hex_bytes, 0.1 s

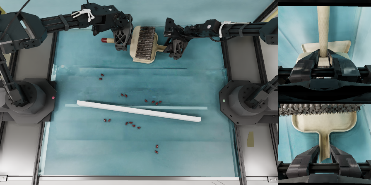R 147 775 427, -53 84 8, 15 0 99, 25. L -27 731 436, 24 97 6, 16 -10 98, 18. Camera 795, 3 97 25, 100 -3 0

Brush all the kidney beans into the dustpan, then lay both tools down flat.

800800800800800800FFF8267BF78178A7928BAFFF
